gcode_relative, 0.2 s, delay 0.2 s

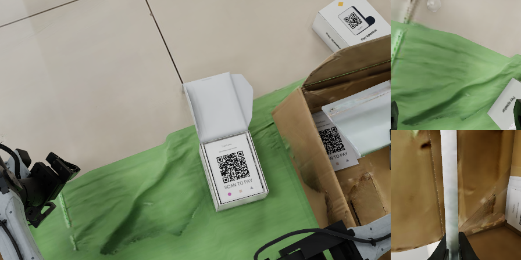R 135 -528 208, 89 -24 -38, -37 10 -92, 7. L 371 118 127, 7 -47 -88, 34 -82 46, 98. Camera 37 -24 1262, 27 -14 -95, -46 -89 0

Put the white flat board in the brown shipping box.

T1 G91 G1 X4.8 Y6.0 Z-23.5 A0.5 B1.5 C-0.3 S0.0
T2 G91 G1 X0.0 Y0.0 Z0.0 A0.0 B0.0 C0.0 S98.2
